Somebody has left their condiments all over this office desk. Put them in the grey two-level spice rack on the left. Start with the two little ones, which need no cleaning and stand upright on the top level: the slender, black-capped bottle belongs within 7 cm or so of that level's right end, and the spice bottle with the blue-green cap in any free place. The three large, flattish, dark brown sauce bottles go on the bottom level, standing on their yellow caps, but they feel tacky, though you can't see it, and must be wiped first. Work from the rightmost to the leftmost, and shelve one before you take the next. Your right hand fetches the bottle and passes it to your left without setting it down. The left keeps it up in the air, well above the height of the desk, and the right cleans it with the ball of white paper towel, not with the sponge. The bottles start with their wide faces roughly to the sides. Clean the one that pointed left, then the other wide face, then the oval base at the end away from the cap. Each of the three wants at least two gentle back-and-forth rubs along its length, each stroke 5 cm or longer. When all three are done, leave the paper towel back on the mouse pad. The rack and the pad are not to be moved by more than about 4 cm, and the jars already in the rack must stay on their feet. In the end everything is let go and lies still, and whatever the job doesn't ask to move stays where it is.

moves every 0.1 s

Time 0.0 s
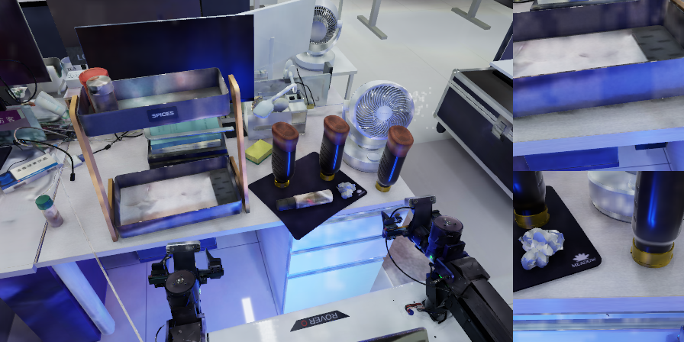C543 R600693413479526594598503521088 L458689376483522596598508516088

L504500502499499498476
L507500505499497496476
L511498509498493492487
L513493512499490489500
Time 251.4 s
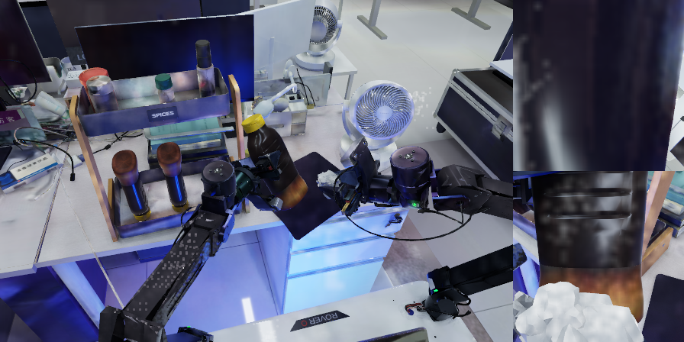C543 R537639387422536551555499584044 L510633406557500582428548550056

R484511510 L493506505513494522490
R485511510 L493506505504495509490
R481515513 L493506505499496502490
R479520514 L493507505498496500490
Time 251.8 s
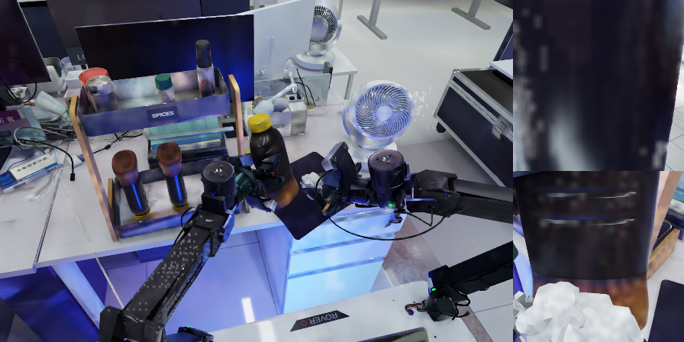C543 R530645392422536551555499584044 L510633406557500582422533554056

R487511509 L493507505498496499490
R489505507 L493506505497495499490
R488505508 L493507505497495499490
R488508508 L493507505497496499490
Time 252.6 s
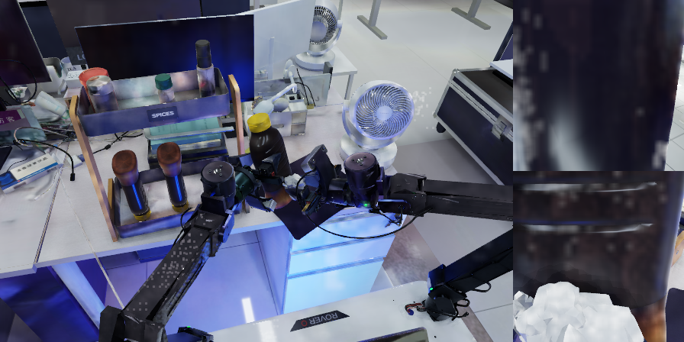C543 R521651398422535551554499584044 L509633406556500583422532553056

R495500504 L494507505497496499490
R495500503 L495507504497497499490
R494501503 L497507503497498499490
R497500502 L499506502497499498490
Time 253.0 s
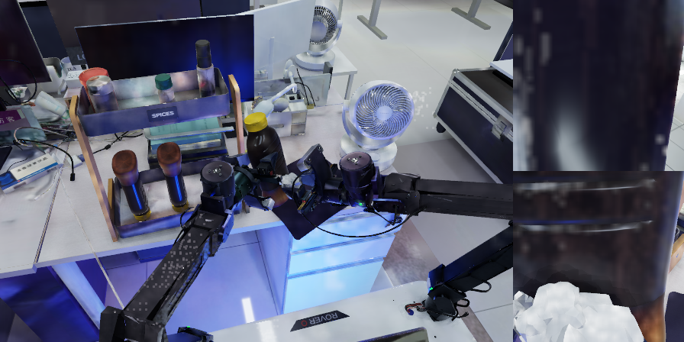C543 R520652399422535552555499584044 L507634407553500585420531550056

L500506501497500498490
L501505500497501498490
L501505500497501498490
L501506500497501498490
L502505500497501498490
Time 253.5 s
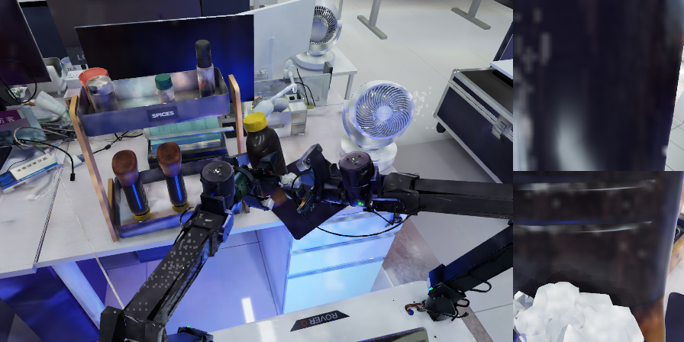C543 R519652399422535552555499584044 L507634407553500585419531550056

L501505500497501498490
L501505500497501498490
R495487502 L501506500497501498490
R490474505 L501506500497500498490
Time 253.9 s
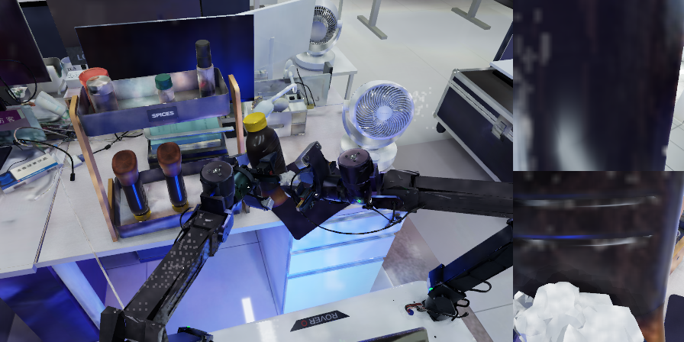C543 R518649400422535551554499584044 L507634407553500585419531550056

R490474505 L502505500497501498490
R494483504 L502505500497501498490
R500501501 L502506500497501498490
R503512499 L502506500497501498490
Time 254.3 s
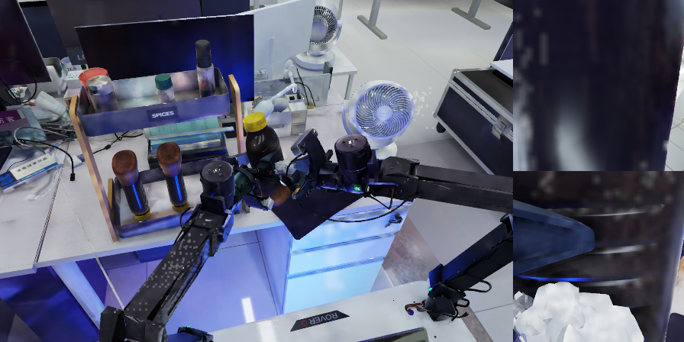C543 R516643400421534551554499584044 L507634407553501585419531550056

R508526496 L502505500497501498490
R511536494 L502504500498501497490
R509527496 L502504500498501497490
R509525496 L502503500498501497490
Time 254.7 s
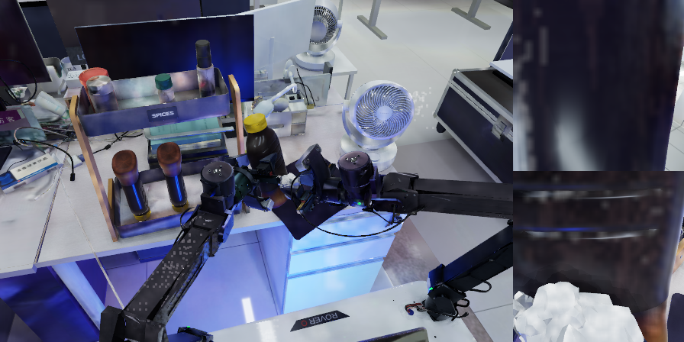C543 R519653399421535551554499584044 L507635407553501585419532550056

R511530495 L502502500498501497490
R509526496 L501503500498500497490
R506518498 L500502501498500497490
R506515499 L500502501498500497490
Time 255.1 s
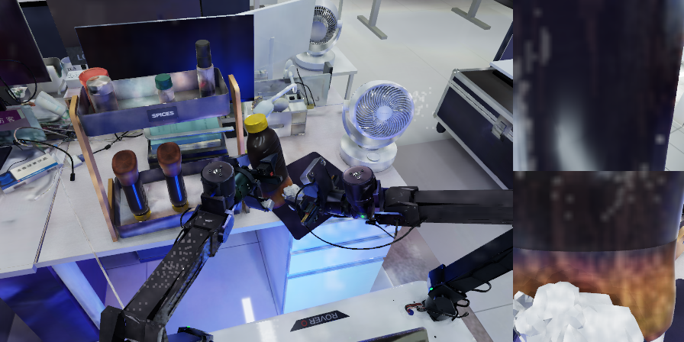C543 R522661397421534551553499584044 L508635407553501585420532550056

R503507501 L500502500498500497490
R498495503 L500502501498500497490
R493479506 L500503501498500497490
R489467508 L501503500498501497490
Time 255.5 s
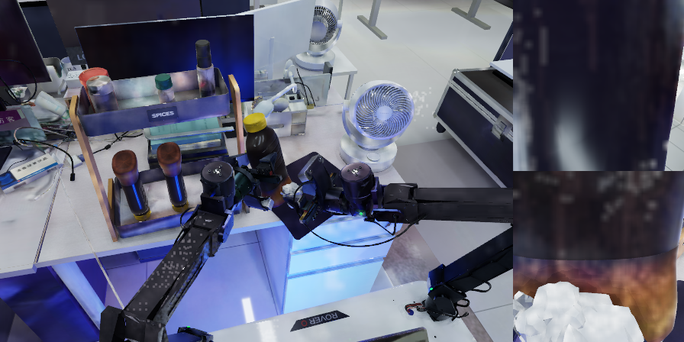C543 R520656398421535551554499584044 L507634407552500585419531550056

R488463508 L502504500498501497490
R488466508 L503505499497501498490
R491476506 L503505499497502498490
R494485505 L504506499497502498490
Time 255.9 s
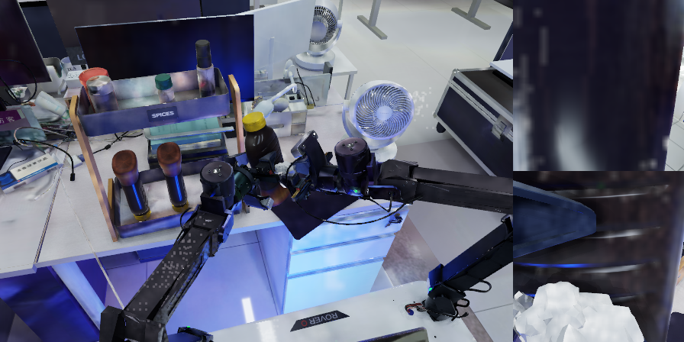C543 R515643401421534551554499584044 L507634408552500586419531549056

R499501501 L504506499497503498490
R503512499 L504506499497503498490
R508526496 L505506498497503498490
R512537495 L504504498497502497490
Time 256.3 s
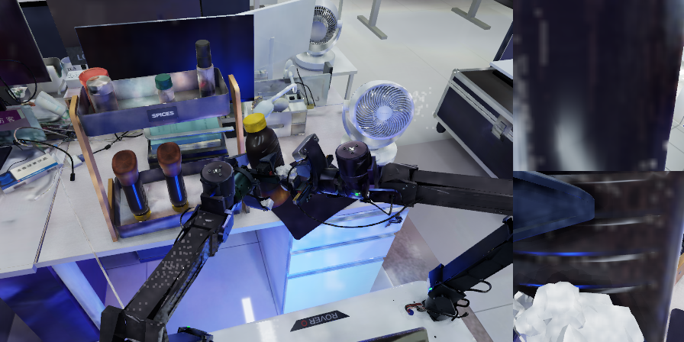C543 R517648400421534551554499584044 L507635408552501585419532549056

R509528496 L503503499498502497490
R509526496 L503502499498501497490
R512532495 L503501499498501497490
R510528497 L502502499498501497490
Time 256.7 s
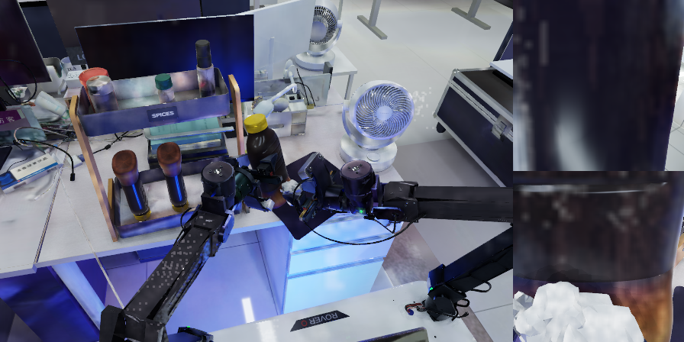C543 R521658398421534550553499585044 L507635407553502585419532550056

R507520498 L501502500498501497490
R506516498 L501501500499501497490
R503507500 L501501500499501497490
R498495503 L501501500499501497490
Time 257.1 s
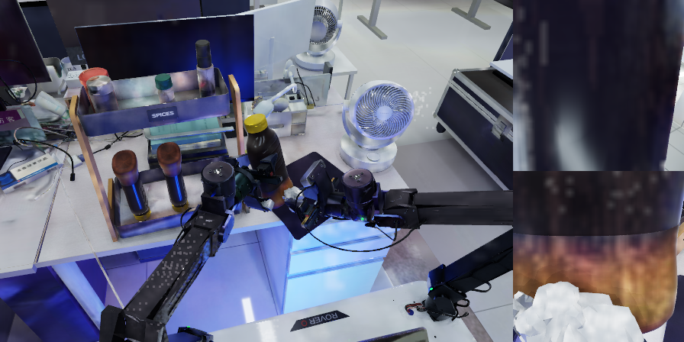C543 R522661397421535551554499584044 L507635407553501585419531550056

R493480506 L501501500498501497490
R489468508 L502503499497501497490
R487463508 L503504499497502497490
R488465508 L503504499497502497490
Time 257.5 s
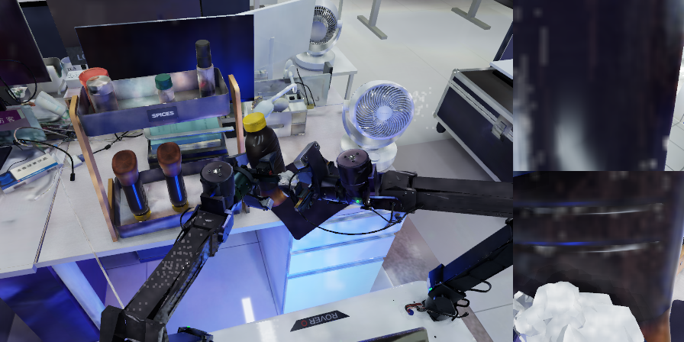C543 R517648400421534551554499584044 L507634408552500586419531549056

R491476506 L504504498497502497490
R494484505 L504504498497502497490
R499501501 L504504498497503497490
R503511499 L505504498497503497490
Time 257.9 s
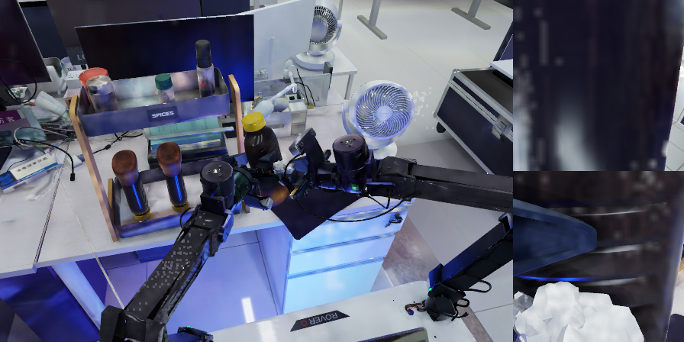C543 R515643401421534551554499584044 L506634408551501586418531548056

R508525496 L506504497497503498490
R512537494 L505503498498503497490
R509529496 L504502498498502497490
R510528496 L503500498499502497490
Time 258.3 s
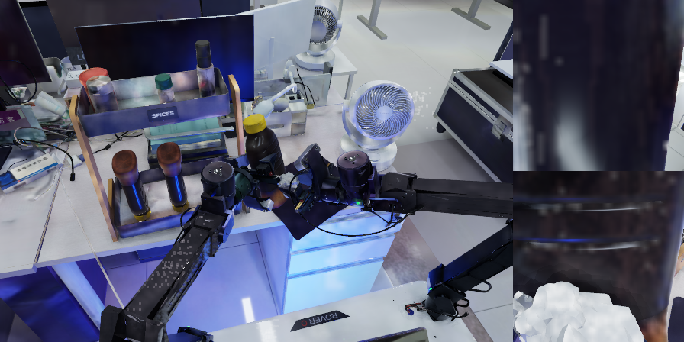C543 R518652399421534551553499584044 L507635408552502585419532549056

R512533495 L503500499499502497490
R510528497 L502500499499502497490
R507518499 L502500499499501497490
R506515499 L502500499499502497490
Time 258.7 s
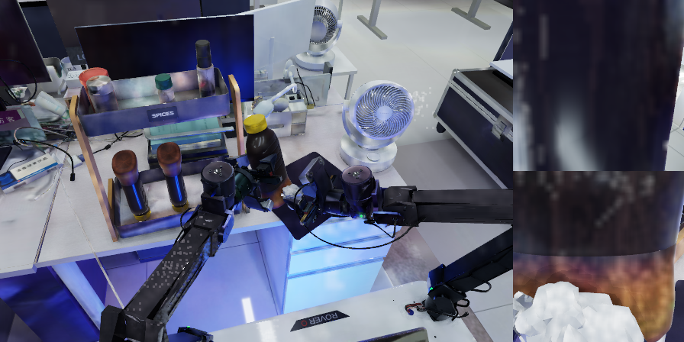C543 R521661397421534550553499585044 L507635407553502585419532549056

R503507500 L502500499499501497490
R499496502 L502500499499501497490
R493480506 L502500499499501497490
R489468508 L502501499498501497490
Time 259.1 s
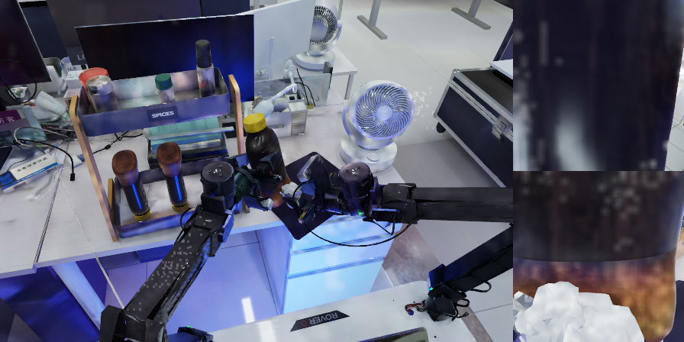C543 R520657398421535551554499584044 L507635408552501586419531549056

R493477505 L503503499498502497490
R498495502 L504503498497502497490
R500505501 L503503499497502497490
R500505501 L503503499497502497490
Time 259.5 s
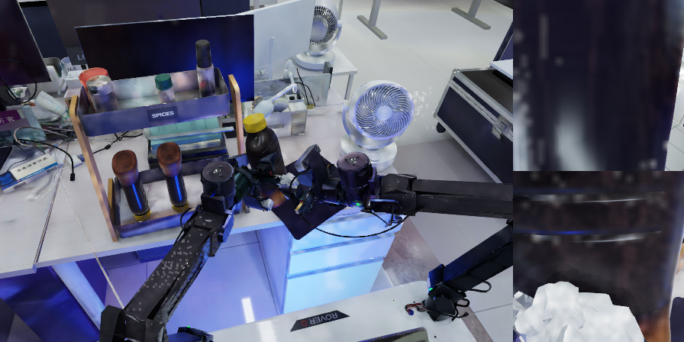C543 R518652399421534551554499584044 L507635408552501585419531549056

R500500500500500500490 L503502499498502497490
L503502498498502497490
L503502498498502497490
L503502499498502497490
L503502499498502497490
L503502498498502497490
L503502498498502497490
L503502499498502497490
L503502499498502497490
L503502498498502497490
L503502498498502497490
L503502499498502497490
R511496493 L503502499498502497490
R522491486 L503502498498502497490
R528484483 L501502500498500497490
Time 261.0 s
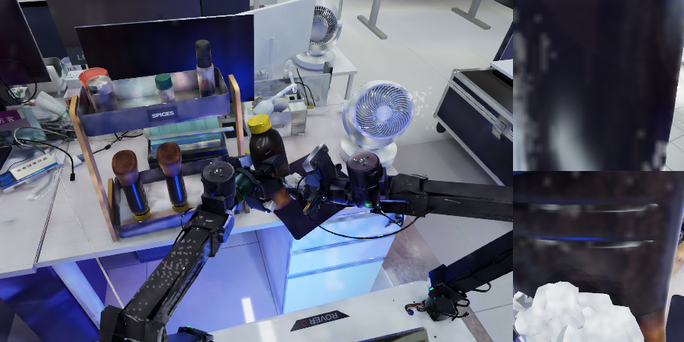C543 R523649396420533550553499585044 L510634406557501582422532554056

R527482483 L495503504498497497490
R526483485 L492503505498495498490
R523476488 L492504505489496486490
R520472490499501498490 L493505505481496474490
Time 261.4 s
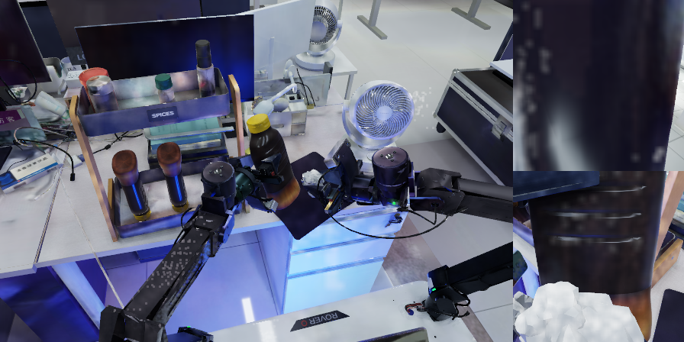C543 R531639390420533550553499585044 L510634406557500582425541552056

R519470490 L493505505476496466490
R513484493 L493505505482496476490
R513484494 L492504505480496473490
R515478492 L492504505475496466490
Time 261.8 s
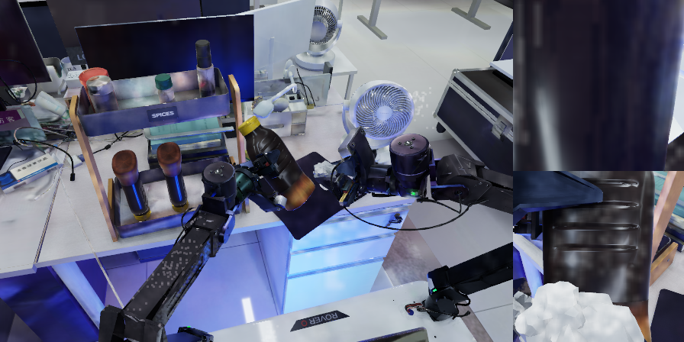C543 R536630387420534549552498585044 L510634406558500582445574539056

R515474493 L492504505475497465490
R513481494499501499490 L492504505471497459490
R512485495 L493504505466497453490
R508491497 L493504505463497447490
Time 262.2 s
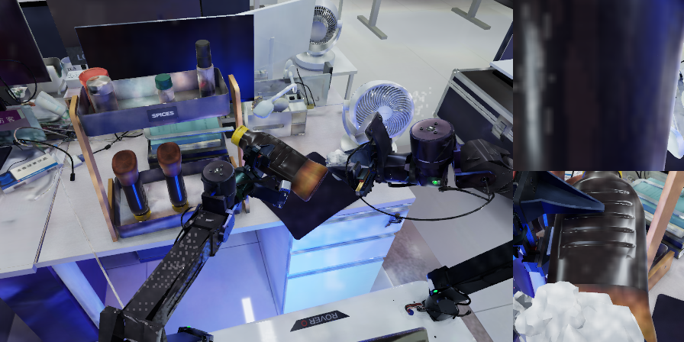C543 R540620384419533549552499586044 L509634406557500582489599508056

R504499500 L493504505462497446490
R495506506 L493505505473497464490
R489507510 L493504505486496482490
R490506507 L493506505493496493490
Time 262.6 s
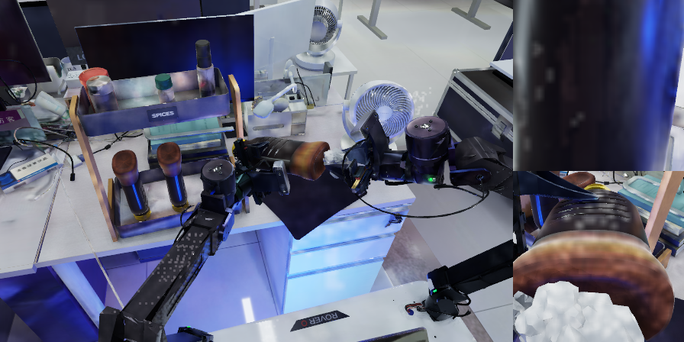C543 R539622386421535550553499585044 L509633406557499582525595484056

R491505505 L492507505495496496490
R491504506 L493507505496496497490
R490505507 L493506505496496498490
R492504505 L493506505496495498490
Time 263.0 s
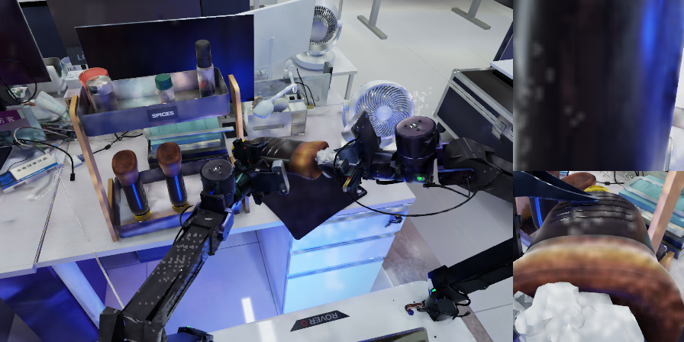C543 R536623388420534550553499585044 L509633407557499582526595483056

R494503504 L494507505496495498490
R493504504 L495506504496497498490
R492504504 L497506503496498498490
R492505504 L499506502496499498490
